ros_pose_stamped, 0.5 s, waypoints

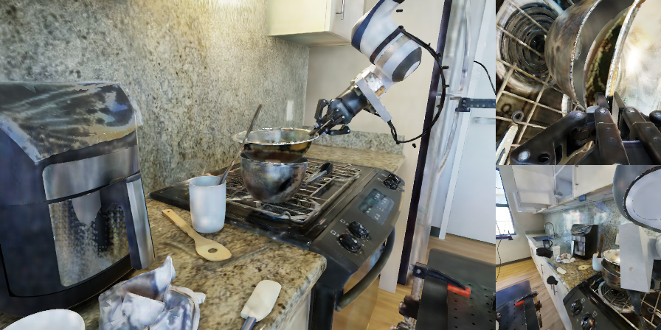R 518 -278 222, 58 44 -68, 55 40 73, 10. Camera 209 551 355, 52 -81 -25, -84 -55 2
pose: {position: {x: 0.5183, y: -0.2777, z: 0.2220}, orientation: {x: 0.413, y: 0.819, z: 0.357, w: 0.174}}
gripper: {position: 0.0097}

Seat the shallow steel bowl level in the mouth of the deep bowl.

pose: {position: {x: 0.5146, y: -0.2719, z: 0.2295}, orientation: {x: 0.413, y: 0.820, z: 0.351, w: 0.182}}
gripper: {position: 0.0004}
